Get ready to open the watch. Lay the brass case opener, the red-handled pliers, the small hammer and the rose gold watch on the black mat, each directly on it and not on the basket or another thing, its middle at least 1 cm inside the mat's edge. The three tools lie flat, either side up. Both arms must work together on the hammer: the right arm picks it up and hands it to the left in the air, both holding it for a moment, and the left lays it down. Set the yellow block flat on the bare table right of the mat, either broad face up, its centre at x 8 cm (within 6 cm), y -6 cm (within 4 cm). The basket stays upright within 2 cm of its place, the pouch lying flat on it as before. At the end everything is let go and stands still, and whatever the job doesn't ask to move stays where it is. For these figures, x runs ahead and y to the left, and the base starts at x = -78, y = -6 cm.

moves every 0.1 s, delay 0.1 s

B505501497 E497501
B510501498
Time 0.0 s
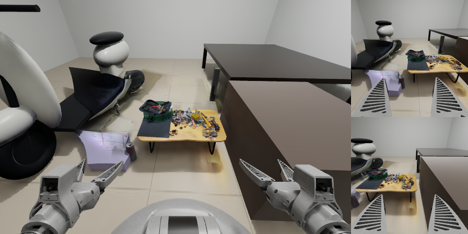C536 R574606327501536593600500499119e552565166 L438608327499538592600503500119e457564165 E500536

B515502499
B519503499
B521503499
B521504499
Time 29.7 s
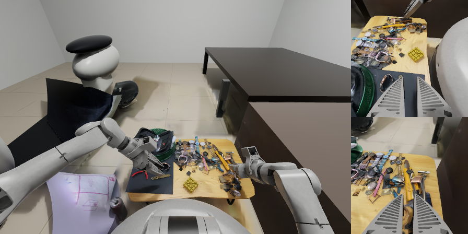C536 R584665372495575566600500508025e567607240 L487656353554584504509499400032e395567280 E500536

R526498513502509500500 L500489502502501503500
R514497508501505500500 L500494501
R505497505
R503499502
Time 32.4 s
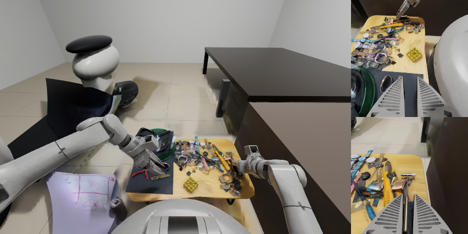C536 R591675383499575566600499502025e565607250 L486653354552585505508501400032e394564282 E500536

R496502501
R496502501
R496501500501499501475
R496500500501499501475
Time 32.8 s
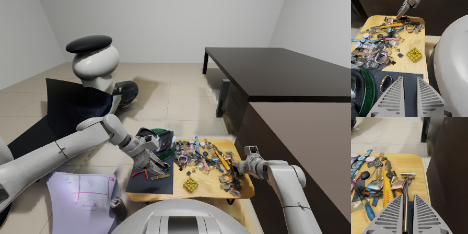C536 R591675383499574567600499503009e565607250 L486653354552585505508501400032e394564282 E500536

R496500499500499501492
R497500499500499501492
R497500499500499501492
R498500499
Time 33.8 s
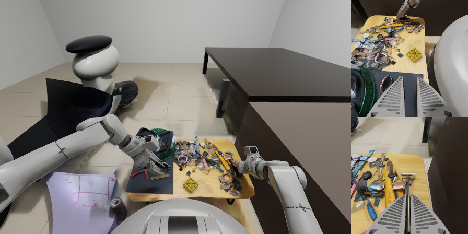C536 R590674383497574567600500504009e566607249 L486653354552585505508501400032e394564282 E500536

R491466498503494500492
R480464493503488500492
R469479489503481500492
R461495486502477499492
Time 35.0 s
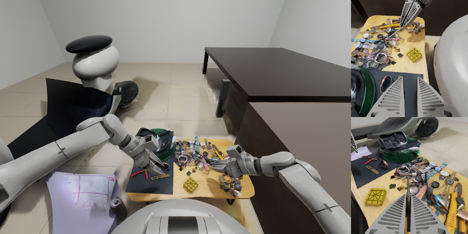C536 R545663367441568543560502580009e592602247 L486653354552585505508501400032e394564282 E500536

R461494494503475501492
R461494493503475501492
R462492496503476501492
R462494496503476501492e501488544
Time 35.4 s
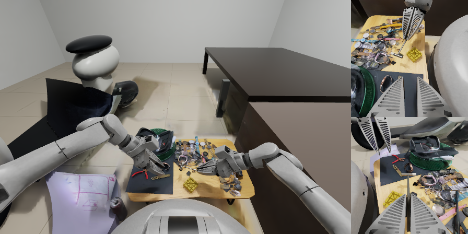C536 R527663359427566518527503596009e593599260 L486653354552585505508501400032e394564282 E500536

R463493498503478501492e499486545
R470491502503479501492
R474491503503484501492
R478491505503488501492
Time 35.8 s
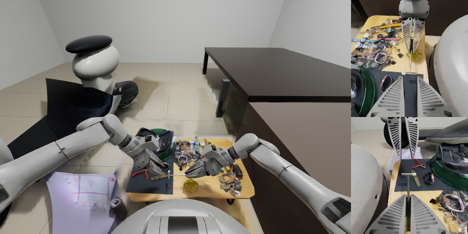C536 R513663356423564497498502600009e591595274 L486653354552585505508501400032e394564282 E500536

R488495503502493500492e499491518
R496496505e505493509
R504497509
R500497505
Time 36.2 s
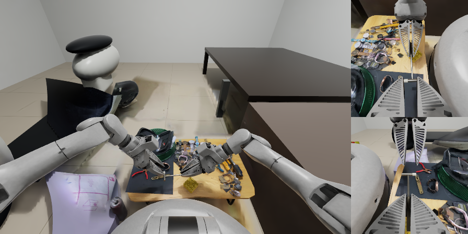C536 R510662355424564493491501600009e589593279 L486653354552585505508501400032e394564282 E500536

R500497505
R500498504
R500499503
hold
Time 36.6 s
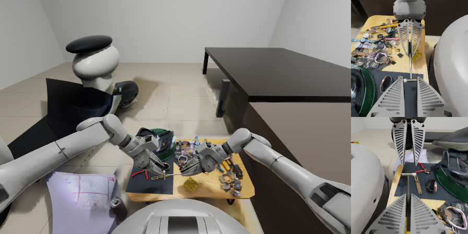C536 R510661356424564493491500600009e589593279 L486653354552585505508501400032e395564282 E500536

hold
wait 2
L510505500
L521510501
L522513503
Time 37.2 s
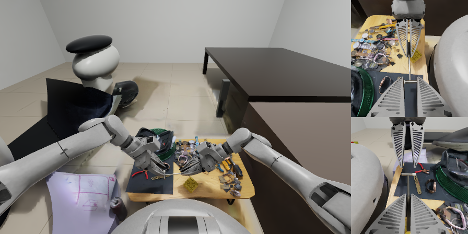C536 R510661356424564493492500600009e589593279 L490655353552585505508501400032e396565283 E500536

L519513504e512504513
L512512502e508500511
L506507504
L504507502
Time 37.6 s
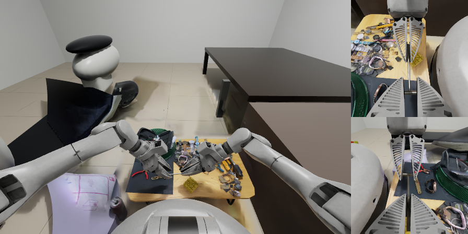C536 R510661356424564493492500600009e589593279 L495661354552585505508501400032e399567286 E500536

L504506501
L502503501500501500467
L501501501500501501467
L500500501500500500488
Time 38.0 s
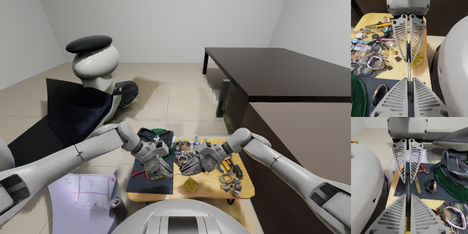C536 R510661356424564493492500600009e589593279 L496662354552586505508501400005e400567287 E500536

L501500500500500500495
L501500500500500500495
L500500500500500500495
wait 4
R500500500500500500514
R500500500500500500514
R500500500500500500512
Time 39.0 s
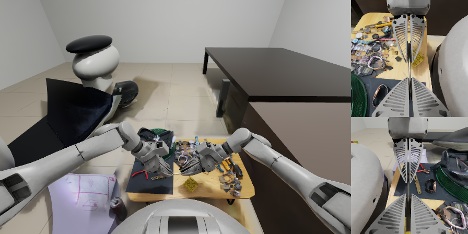C536 R510662356424564493492500600020e589593279 L496662355552586505508501400005e401567287 E500536

hold
hold
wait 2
R504497500500502500500 L488501498
R509494501500503500500 L476503497
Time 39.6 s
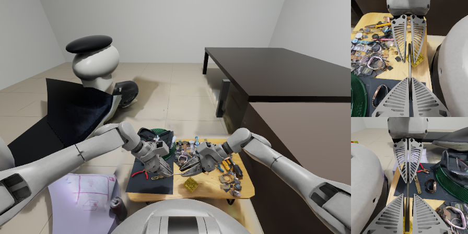C536 R510661357424564494492499600021e591593279 L495662355551586505508502400005e399566286 E500536

R515494500499505499500 L461507493
R518493500499506499500e529490490 L451509491499501500495
R522492500499507499500e534487488 L445511490
R531490506501508497500 L445511491
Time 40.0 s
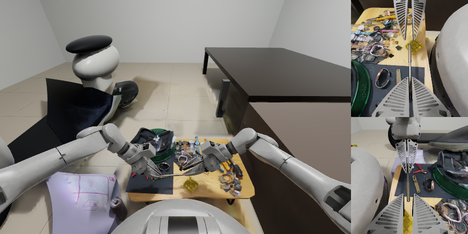C536 R516657357424565499499500600021e598591275 L477665353552585505507502400005e393563280 E500536

R528489503500508497500 L454519492
R525492498499508497500 L463526493
R522493499499507498500 L481526495
R520495497498506498500e521487489 L494525497
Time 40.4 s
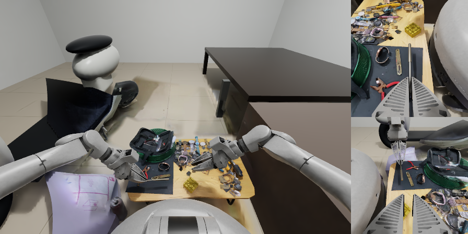C536 R525652359426567508510499600021e608587270 L462673350551586504507501400005e390561276 E500536

R517496498499505499500e520486492 L501518499
R518495501500505498500 L502513500
R514496501500504499500 L502509500
R511498499499503499500 L501507500
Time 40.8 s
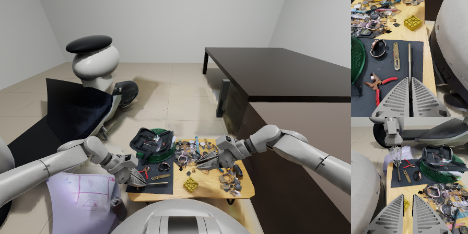C536 R531649359427568512516499599021e613583267 L462679350552586504507501400005e392563277 E500536

R506500498 L501504500
R503500499 L501502500
R502500499
hold
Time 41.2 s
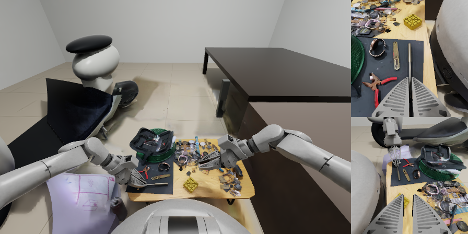C536 R532649359428568513517499599021e614582266 L462680350552586504507501400005e392564277 E500536

hold
hold
hold
L500500500500501500517
L500500500500501500517
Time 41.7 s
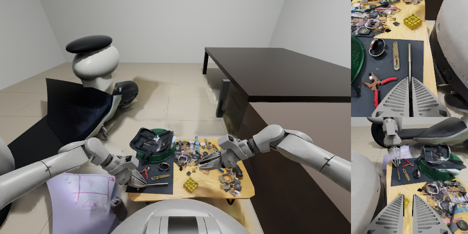C536 R532649359428568513517500599021e614582266 L462680350551586504507501400008e392564277 E500536

L500499501500500500514
hold
hold
hold
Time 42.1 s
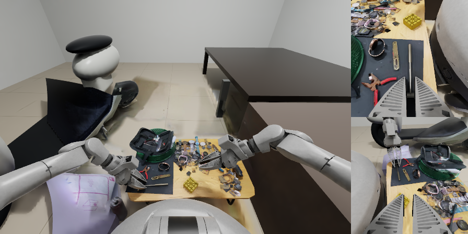C536 R532649359428568513517500598021e614582266 L462680350552586504506501400021e392563277 E500536

hold
L500489500
L500479500
L497466501500499499500
L493459500500497498500
L486464498500495498500
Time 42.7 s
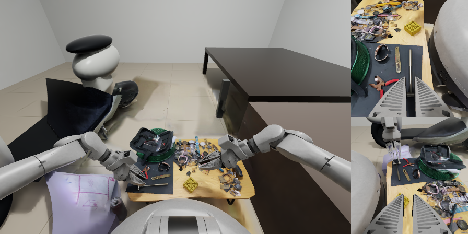C536 R532649359428568513517500598021e614582266 L462667351553585505508501400021e389558274 E500536

L482473495500494498500
L483481496500494498500
L485487495500495498500
L492494497500497499500
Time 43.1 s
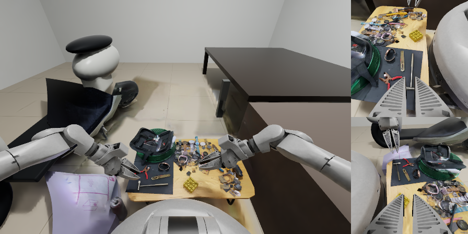C536 R532649359428568513517500598021e614582266 L455658350555583510516501401021e384551269 E500536

L498499497
L502499499
hold
hold
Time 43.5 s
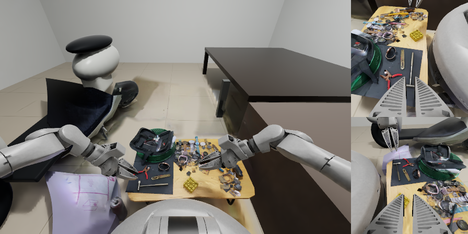C536 R532649359428568513517500598021e614582266 L455658350555583510517501401021e383549268 E500536

hold
hold
hold
hold
hold
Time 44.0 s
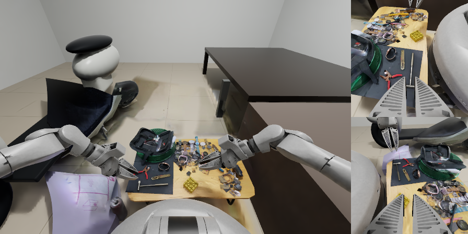C536 R532649359428568513517500598021e614582266 L455657350555583510517501401021e383549268 E500536

hold
hold
hold
hold
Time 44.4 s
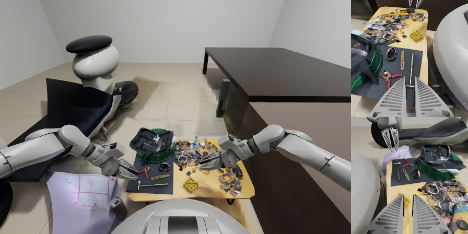C536 R532649359428568513517500598021e614582266 L455657350555583510517501401021e383549268 E500536

hold
hold
hold
hold
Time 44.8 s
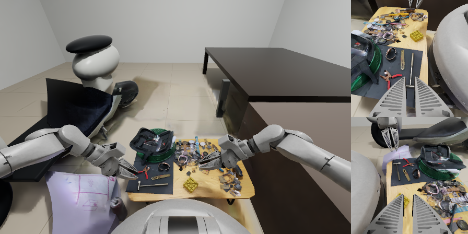C536 R532649359428568513517500598021e614582266 L455657350555583510517501401021e383549268 E500536

done
